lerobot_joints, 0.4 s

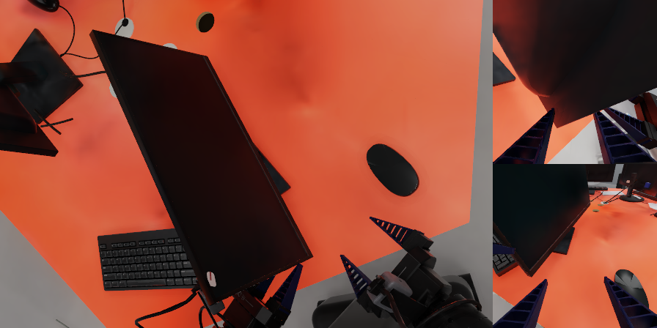R joints 43 -47 26 -126 4 -12 -77, 201 -134 134, 76 57 -31, 60 -80 1, 78. L joints 33 34 -42 -127 52 3 105, 190 -6 137, 68 -67 -29, -39 -67 63, 53. Camera 233 -282 862, 18 39 -90, -24 -88 -42
{"right_j1.pos": 42.8, "right_j2.pos": -46.7, "right_j3.pos": 26.2, "right_j4.pos": -126.4, "right_j5.pos": 4.4, "right_j6.pos": -12.1, "right_j7.pos": -76.7, "right_grip.pos": 76, "left_j1.pos": 33.2, "left_j2.pos": 33.6, "left_j3.pos": -42.2, "left_j4.pos": -126.8, "left_j5.pos": 51.8, "left_j6.pos": 3.3, "left_j7.pos": 105.4, "left_grip.pos": 51}

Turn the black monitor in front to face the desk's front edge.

{"right_j1.pos": 42.8, "right_j2.pos": -46.7, "right_j3.pos": 26.2, "right_j4.pos": -126.4, "right_j5.pos": 4.4, "right_j6.pos": -12.1, "right_j7.pos": -76.7, "right_grip.pos": 77, "left_j1.pos": 32.0, "left_j2.pos": 33.1, "left_j3.pos": -41.3, "left_j4.pos": -126.8, "left_j5.pos": 53.0, "left_j6.pos": 5.0, "left_j7.pos": 104.1, "left_grip.pos": 51}
